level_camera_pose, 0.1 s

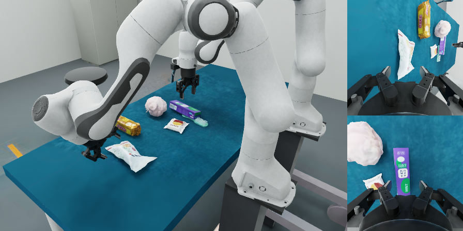R 72 598 1188, 2 100 -1, 75 -1 66, 73. L -229 583 741, 35 78 51, 54 -62 57, 76. Camera 712, 0 52 85, 100 0 0
R518650547502600499575499566073 L443646435535578551554438557076

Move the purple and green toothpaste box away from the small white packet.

R514652547500600500571500570073
